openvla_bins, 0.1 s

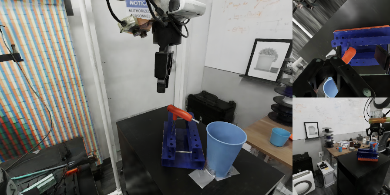R 46 -29 408, -5 95 30, 27 -28 92, 58. Camera 373, -4 -91 -42

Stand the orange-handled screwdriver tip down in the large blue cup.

133 131 123 131 143 135 167
